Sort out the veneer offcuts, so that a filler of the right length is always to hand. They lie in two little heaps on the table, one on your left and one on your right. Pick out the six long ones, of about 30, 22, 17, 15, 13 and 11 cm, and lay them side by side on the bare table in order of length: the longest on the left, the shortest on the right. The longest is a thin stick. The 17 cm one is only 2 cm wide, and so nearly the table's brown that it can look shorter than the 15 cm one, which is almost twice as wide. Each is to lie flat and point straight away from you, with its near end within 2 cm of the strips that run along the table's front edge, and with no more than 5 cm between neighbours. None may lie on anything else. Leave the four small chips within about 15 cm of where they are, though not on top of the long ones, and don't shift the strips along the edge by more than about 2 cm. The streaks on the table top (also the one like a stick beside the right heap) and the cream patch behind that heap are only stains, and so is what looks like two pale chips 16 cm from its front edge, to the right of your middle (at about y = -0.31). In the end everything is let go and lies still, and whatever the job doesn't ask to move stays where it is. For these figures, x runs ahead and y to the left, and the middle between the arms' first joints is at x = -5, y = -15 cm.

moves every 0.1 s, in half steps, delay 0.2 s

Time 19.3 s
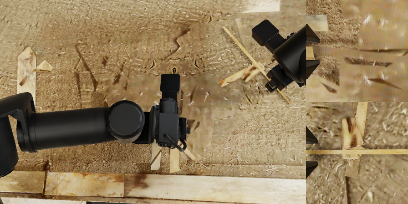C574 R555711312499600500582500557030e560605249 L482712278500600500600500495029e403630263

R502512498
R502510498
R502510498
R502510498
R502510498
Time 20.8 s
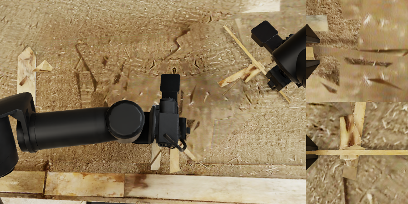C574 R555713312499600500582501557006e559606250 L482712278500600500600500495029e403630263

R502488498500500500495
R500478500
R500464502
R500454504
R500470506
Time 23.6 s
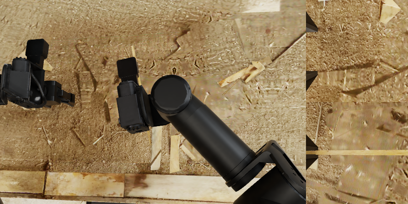C574 R462702284499600500599500517006e525637238 L398703303501600500600499503066e340607260

R367500460502514500495 L384514539502494502509
R367502456500514500495 L394524536502494502505
R379520459500512500495e407498523 L435534522
R394538466500510498495e409496511 L463538512
R439548480 L494524502
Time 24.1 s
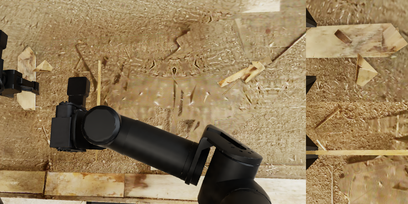C574 R424704272498600500600502499006e507638246 L367708312501600501600499508078e335603257

R467546488 L500508498
R494530496 L504502498
R498508496 L504502498
R500502498500500500514e505490522 L504502500
R500502498500500500513e506488528
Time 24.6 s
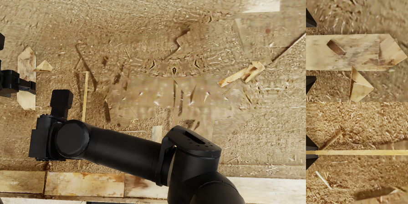C574 R416712270500600500600500497006e496637247 L366711313501600500600499507078e336604258

R504502506504498500510
hold
hold
hold
hold
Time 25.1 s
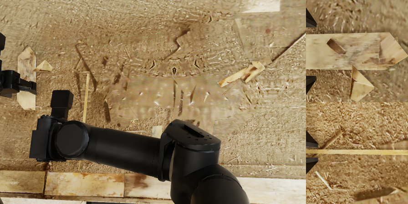C574 R416712269499600500600501498017e496636250 L366711313501600500600499507078e336604258

hold
hold
hold
hold
L500506500
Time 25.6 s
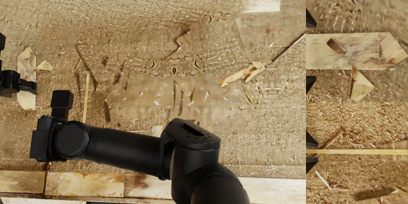C574 R416712270499600500600501497017e497636250 L366711313501600500600499507078e336604258

L500512500
L500514498
L500514498
L500514498
L500514498
L498512500
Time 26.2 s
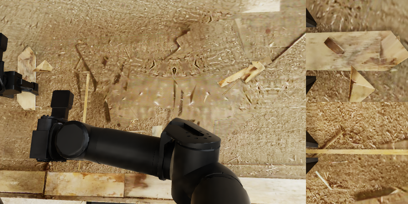C574 R416712270499600500600501497017e497636250 L366714313501600500600499507078e337605259

L500510500
L500508500
L500510498
L498510498
L500500500
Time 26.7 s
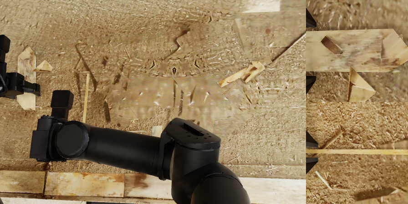C574 R416712270499600500600501497017e497636250 L366716313501600500600499507079e339606260

L500500500
hold
hold
L500496500500500498480
L500492500500500498480
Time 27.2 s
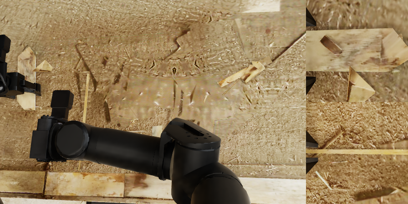C574 R416712270499600500600501497017e497636250 L366716313501600500600499507080e339606260

L504494500500500498473
L510498497500500498481
L510496497500500498487
L500494498500498500488
L496484498501498488488
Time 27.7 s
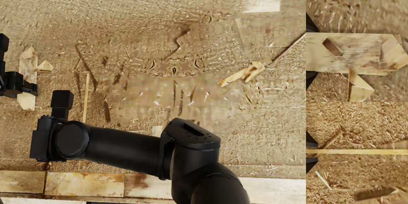C574 R416712270499600500600501497017e497636250 L366714313501600500600499507061e338605259

L494478500503500478490
L478476503502500470490
L474476506504500464490
L462480508504496468490
L470486504502498472490
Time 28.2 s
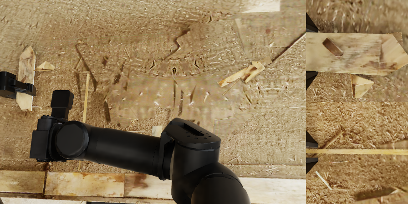C574 R416712270499600500600501497017e497636250 L366710312525597501597475506061e334602257

L476488503503498478490
L484494501501498490490
L492494500501498482490
L502490502502500466490
L500492502502500472490
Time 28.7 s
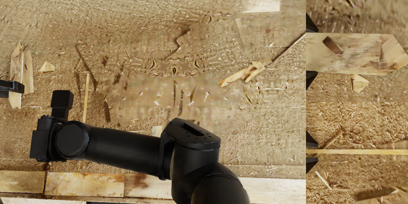C574 R416712270499600500600501497017e497636250 L363707313546589504589454506061e333601256

L506494502501500478490
L508496504501500482490
L502500502502498492490
hold
hold
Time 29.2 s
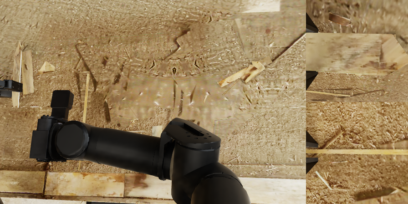C574 R416712270499600500600501497017e497636250 L364706313562578505578437505061e335603258

L496498502
L496498502
hold
hold
hold
hold
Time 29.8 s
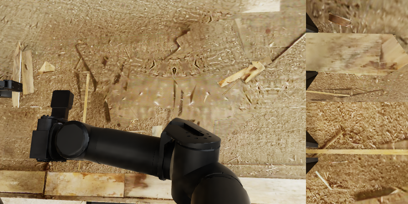C574 R416712270499600500600501497017e498636250 L364706313562578505578437506061e334602256

R508476504 L512496493499500514490
R519454509500502500500 L525492483498500526490
R550452527500514500500 L552486467498504532490
R541474522500512500500 L546490469497504524490
R558478527500516500500e559486521 L560486460497504524490
R537482514500510502500e544482527 L538492470497500524490
R570492538504516498505 L575494449497504514490
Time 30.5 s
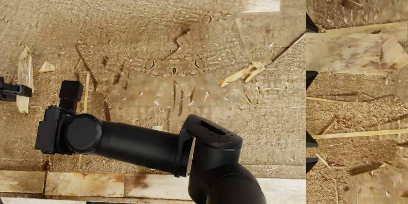C574 R425703273499600498599501488017e508635251 L371704307537593504593463507061e329599251

R595498541500526500505 L590502437499504520490
R621502555500536500506 L617502417497508518490
R617500551500536500500 L619504413497508516490
R617500549500534500506e584472489 L621504413497508516490e530558494
R617500551500534500500e580468491 L619504413495508516490e542570498
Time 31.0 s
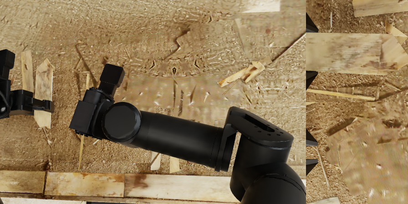C574 R450702284499600500594501465024e527630251 L393703293519598503598481505061e331604248

R619498555502534498505 L621502417497506514490
R617498555500536500500 L619502419499506516490
R617500551500536500505 L608522422497506512490
R619500553500536498500 L596542430496506508490
R621500551500534498505 L555550455498502506490
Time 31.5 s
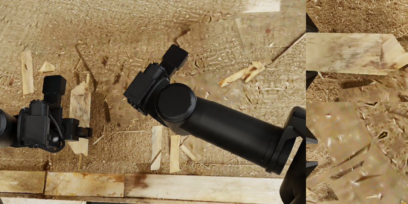C574 R476702296499600500580501440030e543624248 L418705276503600501600497501061e341618249

R621500553500534498500 L530546472
R623500553500536500505 L507528490
R621500553502536500500 L504508492
R613508547500532498505 L502502496500502500514
R603514544500528498500 L502502498500502500513
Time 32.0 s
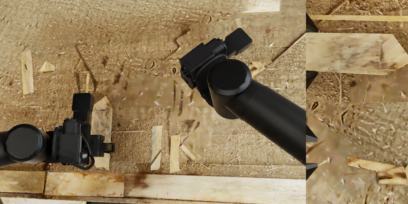C574 R506702309499600500558501418036e553617245 L428713268500600500600500500061e352627248

R570520532500516498500 L504502496498502500510
R545526519500508498500 L504500498
R514518507
R504506502
hold
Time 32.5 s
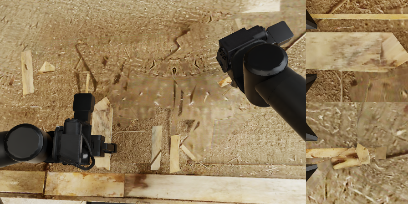C574 R526707317500600500543500410040e555615246 L429714268500600500600500499073e352627249

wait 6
R500506500
R500512500
R500514498
R500514500
R500516500
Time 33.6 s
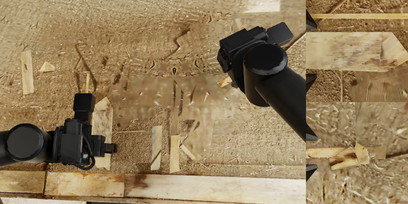C574 R525708318500600500543500410040e554616246 L429714268500600500600500499073e352627249

R500514498
R502510500
R502510500
R500510500
R500508500
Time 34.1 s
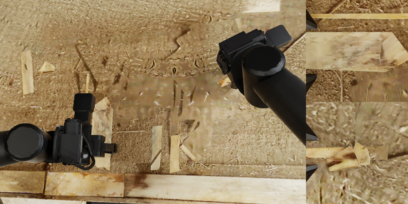C574 R525712318500600500543500410040e553617247 L429714268500600500600500499073e352627249

R500508500
R502510500
R502510500
R500500500
R500500500
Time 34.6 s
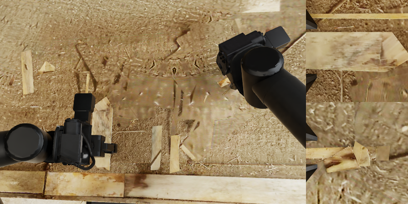C574 R525713318499600500543500410041e552617247 L429714268500600500600500499073e352627249

hold
hold
R502500500500500500479
R502498500500500500479
R502500498500500500474
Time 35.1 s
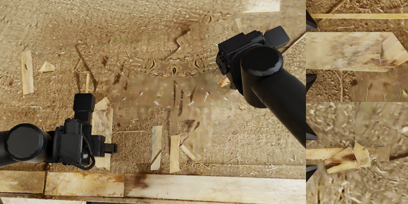C574 R525713318500600500543500410038e552617247 L429714268500600500600500499073e352627249

R500498496500500500484
R500496498500500500491
R502494498500500500492
R502488500510500505492
R502484502521500511490
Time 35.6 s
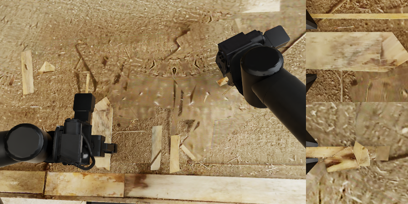C574 R525712318500600500544501410018e553616245 L429714268500600500600500499073e352627249

R504486498527500514490
R502488496533500516490
R502492494535502516490
R502496492533500516490
R500496496533500516490
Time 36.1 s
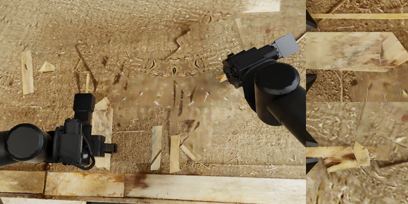C574 R524709320488596525542528414018e560614237 L429714268500600500600500499073e352627249

R500498500533500516490
R498500504527500514490
R498502506523500511490
R500500506516500507490e495510482
Re495508488
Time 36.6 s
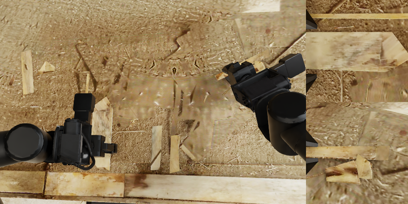C574 R523707321474582552535558427018e564612228 L429714268500600500600500499073e352627249

hold
hold
hold
R491490519494500496490 L492476504
R480482533490500495490 L487454511
R471466522473498486490 L456446541502496500500
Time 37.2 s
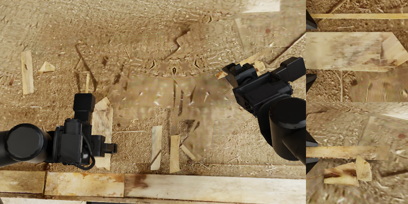C574 R523708321473580554535560428018e563613227 L429713268500600499600500499073e351627249

R469462492455496477490 L430450562502494500500
R432466464467478482490 L407470584504492502495
R400482440481462489490 L403488590504490500495
R389498414483456491490 L393498592502490502492
R389498414488454493490 L391498593502490502495
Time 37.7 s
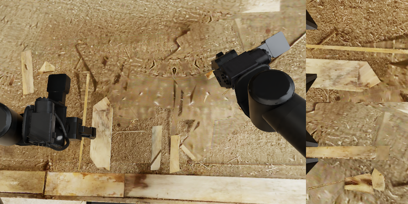C574 R510702316483595526553531421018e560615235 L412703282501600499600499503070e341616251

R391500414490454493490e476530497 L393496592502490502493
R393500414491456490490e466538500 L393496590502490502495
R391500412491458490490 L395496590502490502494
R393500412491456490490 L393498588502490502500
R391500416493454490490 L401504584502490502495
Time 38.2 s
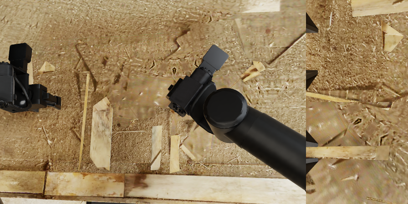C574 R484702294486599510583517447018e553621237 L386703303500600499600500510060e336607254

R393500416493454488490 L408512578502490502500
R391498414495454488490 L441522554e523512523
R391498416497454488490 L462528532e525518517
R403520424497462490490 L490520509
R416542433499470490490 L496506502
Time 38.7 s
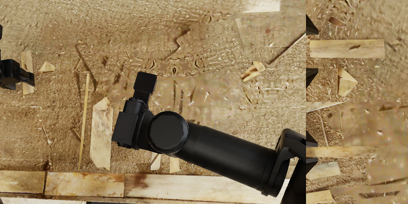C574 R459702274495600501598506480018e540629241 L368707318499600500599501515056e338605259

R451548457500484494490
R475544475498494498490
R498528494e491498515
R498508496e499492518
R502500504502498500514
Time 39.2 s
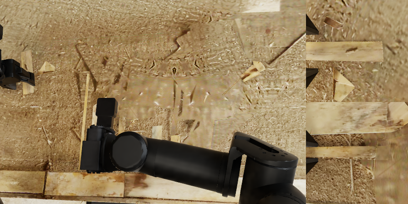C574 R445712262500600499600500497018e526635243 L367708319500600500599500516056e339607260

R502500500500498500513
R502500500500500500510
hold
hold
hold
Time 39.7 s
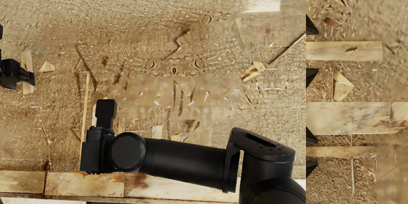C574 R445712263500600500600500498029e525635245 L367708319500600500599500516056e340607260

L500506500
L498512502
L498514502
L498514500
L500514500
L498514498
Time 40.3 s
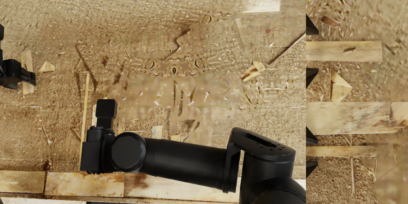C574 R445712263500600500600500498029e526635245 L367710320500600500599500516056e341608261

L498512498
L498510498
L500510498
L500510498
L500510498
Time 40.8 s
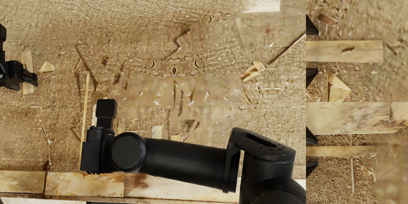C574 R445712263500600500600500498029e526635245 L367713320500600500599500516056e342609261

L500510500
L498510498
L500500500
hold
hold
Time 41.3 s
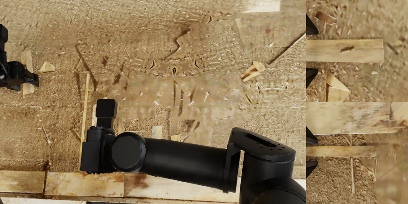C574 R445712263500600500600500498029e526635245 L367714320500600500599500516057e343609262

hold
L500498498500500500479
L500496500500500500479
L498498498500500500473
L500502498500500500482
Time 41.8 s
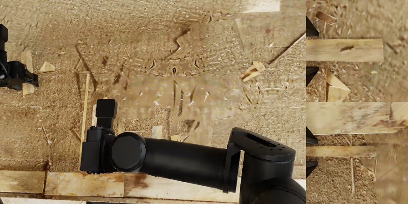C574 R445712263500600500600500498029e526635245 L367714320500600501599500516041e343609262

L500500496500500500488
L500498496498500500489
L500490496498500500489
L498480500
L498464504
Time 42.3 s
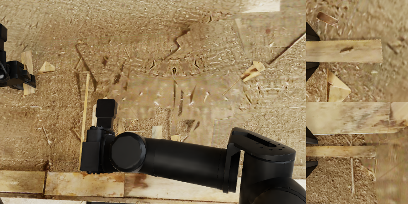C574 R445712263500600500600500498029e526635245 L367713320500600500599500516034e342609261

L498454506
L498470506
L498488504
L498496502
L498496502
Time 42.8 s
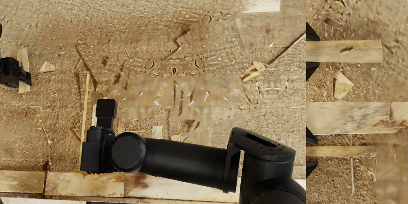C574 R445712263500600500600500498029e526634245 L367707320500600500599500516034e339606260

L498498502
L498498502
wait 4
R512476503 L519490489
R525452509 L539482476
R562448528 L571484454500504498490
R595454543 L590486437
R621470555 L606494426500506498490
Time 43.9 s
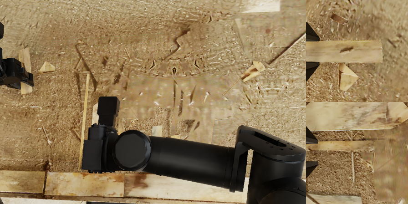C574 R451705264499600499600501498029e533630246 L374703316499600501599501516034e338607258

R624482557e591430509 L608502424500508498490
R630488558e584426503 L614504421498510498490
R632486558 L616506421498510498490
R630486556 L616504421498510496490e535552484
R632486558 L613504419498510498490e541556484
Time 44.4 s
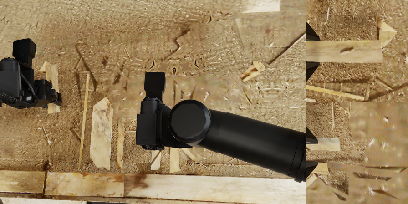C574 R479700276499600499600501498029e553616246 L397702300499600501599501511034e339612253

R632486556 L616504421498508496490
R634486558 L616504421498508496490
R625488555 L614504421498510498490
R619488553e519472489 L614502421498510498490
R588490539e510486493 L614502421498508498490
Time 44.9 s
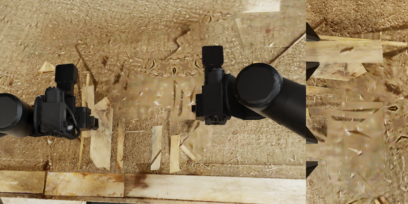C574 R511697289499600499600501499029e565601243 L425703282500600501600500504034e350625250

R562494526 L611504419498508498490
R527498510 L598524428498508498490
R510498507 L584544437498506500490e572526500
L550550459e548514505
L525544481
